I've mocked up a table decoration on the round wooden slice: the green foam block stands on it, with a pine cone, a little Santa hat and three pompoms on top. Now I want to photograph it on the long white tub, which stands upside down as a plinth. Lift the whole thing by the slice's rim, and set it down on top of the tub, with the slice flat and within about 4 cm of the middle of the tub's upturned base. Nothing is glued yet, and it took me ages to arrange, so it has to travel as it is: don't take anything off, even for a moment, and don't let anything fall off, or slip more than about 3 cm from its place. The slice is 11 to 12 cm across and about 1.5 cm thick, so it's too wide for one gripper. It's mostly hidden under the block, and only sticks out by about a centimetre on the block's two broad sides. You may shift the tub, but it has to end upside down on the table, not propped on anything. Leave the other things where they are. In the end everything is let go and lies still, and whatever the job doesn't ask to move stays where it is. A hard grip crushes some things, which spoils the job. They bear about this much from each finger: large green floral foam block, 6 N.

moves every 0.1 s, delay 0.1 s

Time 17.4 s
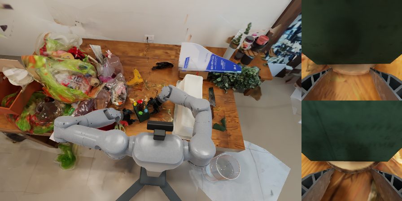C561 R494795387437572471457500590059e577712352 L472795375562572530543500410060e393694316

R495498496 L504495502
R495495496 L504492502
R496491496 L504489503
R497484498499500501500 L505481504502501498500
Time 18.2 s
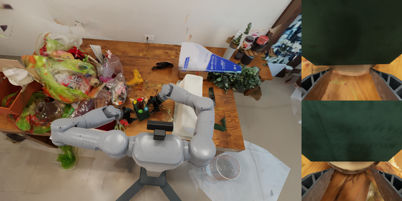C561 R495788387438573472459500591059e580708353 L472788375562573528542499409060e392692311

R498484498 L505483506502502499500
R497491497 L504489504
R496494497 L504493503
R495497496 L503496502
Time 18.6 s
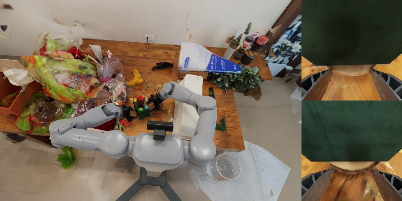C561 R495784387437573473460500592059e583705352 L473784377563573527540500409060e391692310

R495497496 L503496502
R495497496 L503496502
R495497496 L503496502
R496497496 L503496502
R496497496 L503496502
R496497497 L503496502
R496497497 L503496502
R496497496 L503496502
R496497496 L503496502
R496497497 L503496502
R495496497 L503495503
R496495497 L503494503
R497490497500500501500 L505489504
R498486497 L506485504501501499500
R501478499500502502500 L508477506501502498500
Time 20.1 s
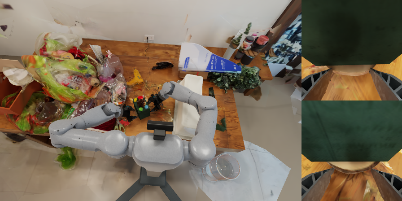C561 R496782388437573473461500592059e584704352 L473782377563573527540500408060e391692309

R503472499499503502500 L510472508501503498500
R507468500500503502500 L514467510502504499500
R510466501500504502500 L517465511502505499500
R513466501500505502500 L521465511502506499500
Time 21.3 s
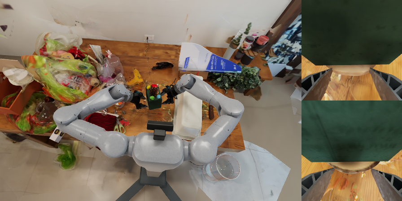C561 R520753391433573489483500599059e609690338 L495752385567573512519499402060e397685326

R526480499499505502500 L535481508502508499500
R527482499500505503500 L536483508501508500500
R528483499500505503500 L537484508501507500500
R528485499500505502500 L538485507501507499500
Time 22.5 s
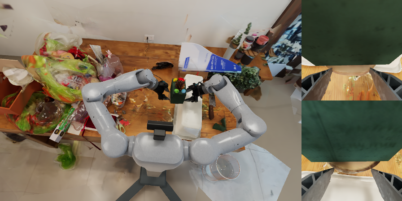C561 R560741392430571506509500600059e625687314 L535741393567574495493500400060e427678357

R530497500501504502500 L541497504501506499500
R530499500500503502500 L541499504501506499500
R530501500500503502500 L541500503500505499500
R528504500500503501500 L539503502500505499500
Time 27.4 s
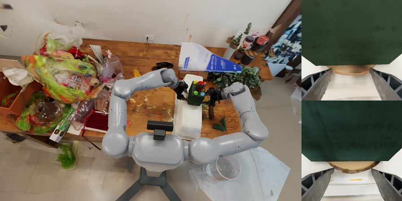C561 R592752392430570515521500598059e627690308 L568751396565575486480500402060e461685366

R504500499 L495500499
R508499499 L492499500
R515494498500502499512 L485494502500499500512
R519490497500504499512 L480490503500497500512
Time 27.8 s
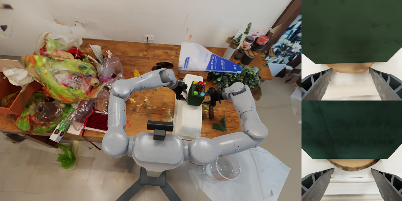C561 R594751392429569514520501598061e627690308 L566750396566574486479500402062e458685366

R522484496501507500514 L477485503500494501514
R522480494501509500509 L476481500500492501508
R519479493500509500509 L478479499501492500508
R515480493500509500505 L479480498501492499505
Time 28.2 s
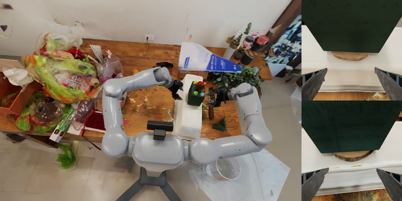C561 R601745389431569520529501596078e628689302 L557744396566575492488500401079e449681365

R511485495501507499500 L485486498500493500500
R508489497501505499500 L490491499500495500500
R505495499 L496496499
R503498500 L497499500
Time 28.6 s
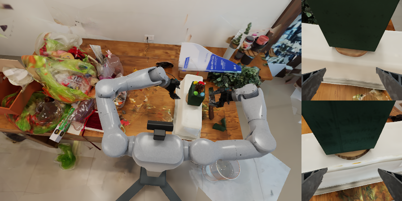C561 R603740387433569526537501593081e630689296 L552739396567574498496500400082e441679363

R503500500
R503500500 L498500501
R503500501
R503500501
hold
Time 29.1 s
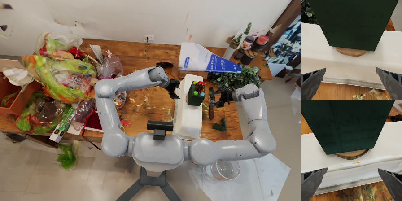C561 R604740387433569526537501593081e630689296 L552739396567574498497500400082e440679363

hold
hold
hold
hold
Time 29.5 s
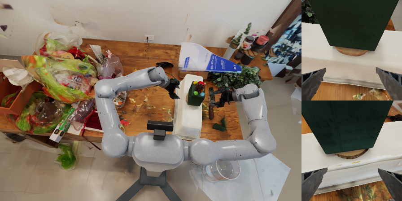C561 R604740387433570527537501593081e630689296 L552739396567574498497500400082e440679363

hold
hold
hold
hold
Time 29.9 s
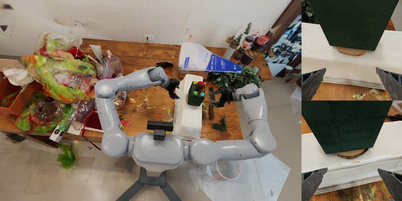C561 R604740387433570527537500593081e630689296 L552739396567574498497500400082e440679363

hold
hold
hold
hold
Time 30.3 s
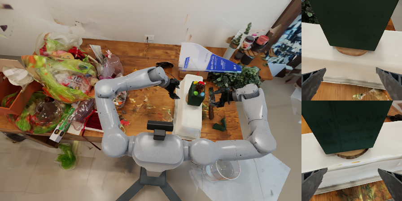C561 R604740387433570527537500593081e630689296 L552739396567574498497500400082e440679363

done
